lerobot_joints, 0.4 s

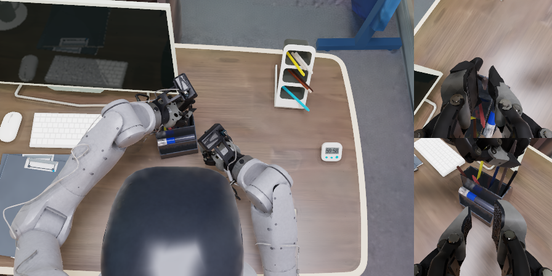R joints -83 -87 79 -123 -69 -30 58, 434 -26 262, 63 68 -38, 73 -68 0, 25. L joints 42 -66 -51 -94 48 -19 -55, 533 14 255, 48 -62 -62, -84 -53 -12, 6. Camera 52 -50 1263, 36 1 -93, 3 -100 0
{"right_j1.pos": -83.5, "right_j2.pos": -87.0, "right_j3.pos": 79.3, "right_j4.pos": -122.7, "right_j5.pos": -68.9, "right_j6.pos": -29.7, "right_j7.pos": 57.9, "right_grip.pos": 21, "left_j1.pos": 42.1, "left_j2.pos": -66.5, "left_j3.pos": -50.6, "left_j4.pos": -93.6, "left_j5.pos": 47.8, "left_j6.pos": -19.1, "left_j7.pos": -55.0, "left_grip.pos": 5}

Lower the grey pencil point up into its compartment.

{"right_j1.pos": -83.5, "right_j2.pos": -87.0, "right_j3.pos": 79.3, "right_j4.pos": -122.7, "right_j5.pos": -68.9, "right_j6.pos": -29.7, "right_j7.pos": 57.9, "right_grip.pos": 21, "left_j1.pos": 45.4, "left_j2.pos": -66.3, "left_j3.pos": -48.8, "left_j4.pos": -89.0, "left_j5.pos": 51.9, "left_j6.pos": -21.1, "left_j7.pos": -47.7, "left_grip.pos": 0}
